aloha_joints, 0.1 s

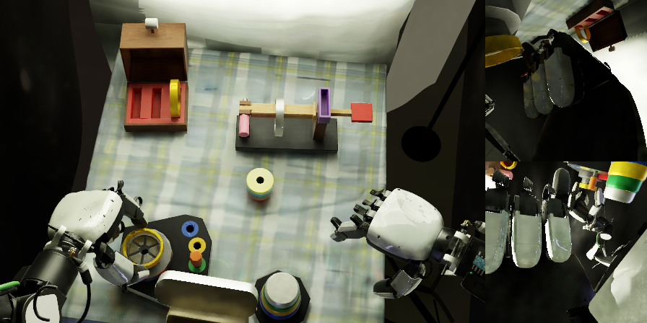R joints -71 -46 64 -26 77 -34, 319 -204 61, -39 65 -65, -70 -67 -25, 79, tips 40 125 69, 42 19 77, 27 75 4, 41 71 -10, 53 70 -27. L joints 59 -40 20 123 62 -102, 304 131 78, 7 -66 -75, 99 13 -3, 58, tips 16 -113 84, 17 -29 86, 19 -74 17, 37 -73 8, 51 -74 -6. Camera 11 -50 1016, 43 4 -90, 8 -100 0
[1.022, -0.690, 0.353, 2.144, 1.076, -1.775, 0.61, 0.016, -0.113, 0.084, 0.017, -0.029, 0.086, 0.019, -0.074, 0.017, 0.037, -0.073, 0.008, 0.051, -0.074, -0.006, -1.248, -0.795, 1.111, -0.450, 1.339, -0.601, 0.84, 0.040, 0.125, 0.069, 0.042, 0.019, 0.077, 0.027, 0.075, 0.004, 0.041, 0.071, -0.010, 0.053, 0.070, -0.027]

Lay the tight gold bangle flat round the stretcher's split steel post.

[1.037, -0.715, 0.364, 2.151, 1.096, -1.778, 0.46, 0.016, -0.113, 0.084, 0.017, -0.029, 0.086, 0.019, -0.074, 0.017, 0.037, -0.073, 0.008, 0.051, -0.074, -0.006, -1.248, -0.795, 1.111, -0.450, 1.339, -0.601, 0.82, 0.040, 0.126, 0.069, 0.042, 0.019, 0.077, 0.027, 0.075, 0.004, 0.041, 0.071, -0.010, 0.053, 0.070, -0.027]
